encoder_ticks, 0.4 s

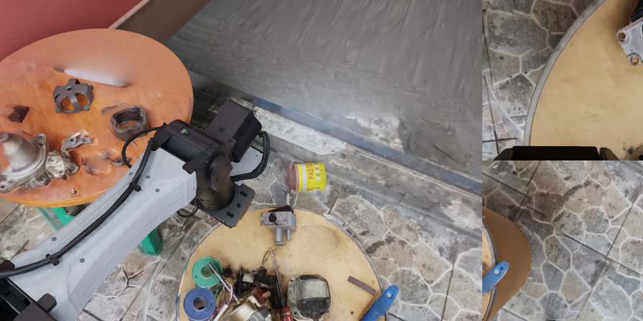R joints -14 77 97 -84 -6 -12, 274 -360 292, 45 0 -90, -1 -100 0, 98. L joints -34 125 115 -66 -1 0, 400 40 107, 20 -13 -97, -56 -83 -1, 39. Camera 100 18 705, 55 -1 -83, -2 -100 0
1893,2926,3149,1096,1981,1912,98,1656,3474,3356,1300,2042,2049,39

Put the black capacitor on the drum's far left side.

1893,2926,3149,1096,1981,1912,98,1631,3512,3296,1399,2058,2085,0
